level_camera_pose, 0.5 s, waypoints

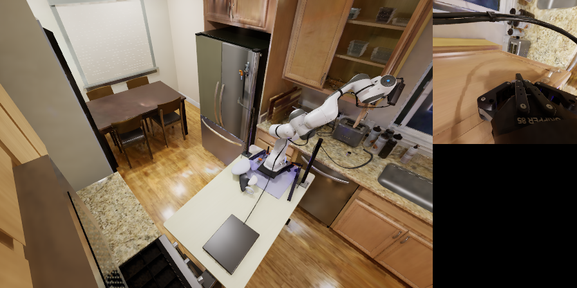R 1081 665 1258, 47 63 61, -39 77 -50, 0. Camera 1382, 0 65 76, 100 0 0
R770666565547563561461577450000

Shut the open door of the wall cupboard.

R746668596552561560459579455000
